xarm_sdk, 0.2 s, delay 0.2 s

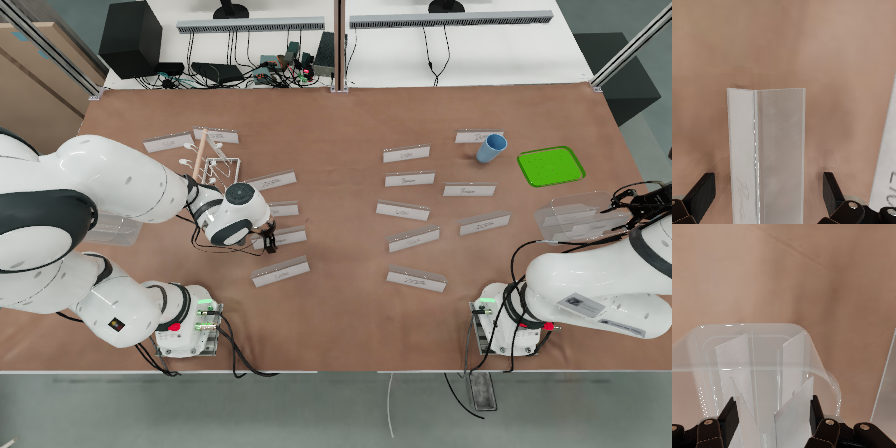R 269 -919 88, -9 29 -95, -99 -16 4, 61. L 245 263 7, -1 0 -100, 98 18 -1, 89. Camera -53 22 936, 35 1 -94, -1 -100 -1
right.set_servo_cartesian([269.2, -919.1, 87.9, 177.4, 17.7, -81.5])
right.set_gripper_position(583)
left.set_servo_cartesian([244.7, 263.1, 7.3, -179.5, 0.0, 100.5])
left.set_gripper_position(850)

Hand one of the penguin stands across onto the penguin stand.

right.set_servo_cartesian([274.6, -917.0, 83.3, 179.5, 17.2, -82.1])
right.set_gripper_position(207)
left.set_servo_cartesian([241.9, 261.1, 8.3, -180.1, 0.1, 100.4])
